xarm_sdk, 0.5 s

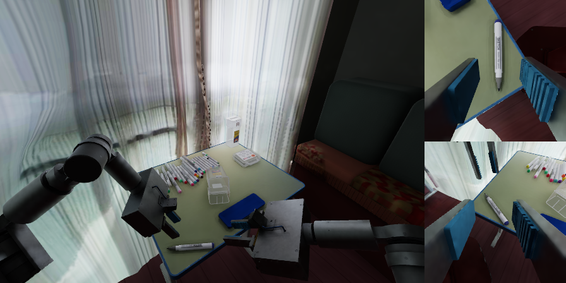R 325 -54 170, 38 75 -54, 89 -45 0, 37. L 381 104 113, 3 -43 -90, -100 -8 0, 39. Base. Camera 51 -1 580, 87 0 -50, 0 -100 0
right.set_servo_cartesian([324.7, -53.7, 170.1, 180.0, -57.4, 63.4])
right.set_gripper_position(429)
left.set_servo_cartesian([381.0, 104.4, 113.5, -179.9, -25.4, -85.6])
left.set_gripper_position(445)
base.move(0.0, 0.0, 0.0)

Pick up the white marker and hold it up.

right.set_servo_cartesian([324.5, -53.5, 169.8, 180.0, -57.4, 63.4])
right.set_gripper_position(416)
left.set_servo_cartesian([383.9, 51.5, 58.6, -179.4, -14.1, -86.5])
left.set_gripper_position(351)
base.move(0.0, 0.2, -0.1)
